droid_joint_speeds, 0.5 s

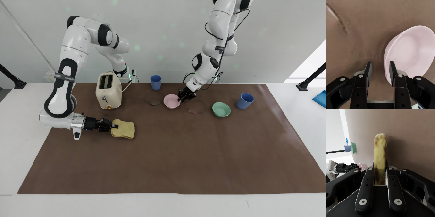R joints 4 33 -20 -99 67 90 -46, 611 -306 72, -7 88 -46, 2 -46 -89, 17. L joints -13 -8 -27 -149 -50 150 3, 371 100 35, 2 -43 -90, 6 -90 43, 33. Camera 993 -35 790, -59 1 -81, 0 100 1

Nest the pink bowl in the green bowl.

[-0.07, 0.09, 0.00, 0.08, -0.03, -0.05, -0.05, 0.49, 0.01, -0.01, -0.01, 0.00, 0.00, -0.01, -0.01, 1.00]
